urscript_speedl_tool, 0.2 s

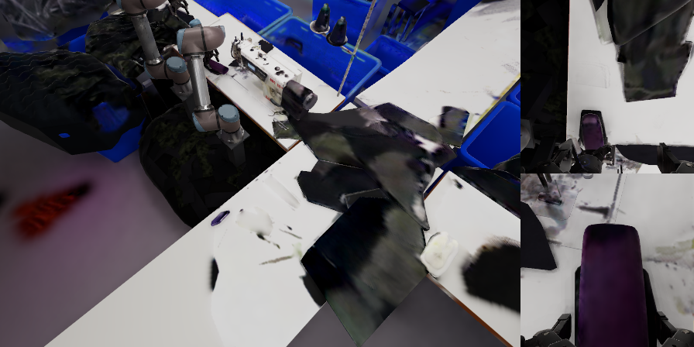R -361 1330 1600, 28 94 -20, -58 0 -82, 87. L -559 1103 1827, 45 82 -36, 62 1 79, 87. Camera 1360, -1 89 45, 100 1 0

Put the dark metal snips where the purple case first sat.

speedl(in_tool([0.018, -0.001, -0.047, 0.00, 0.00, 0.00]), a=5) # right
rq_move(1) # right
speedl(in_tool([0.000, 0.000, 0.000, 0.00, 0.00, 0.00]), a=5) # left
rq_move(0) # left
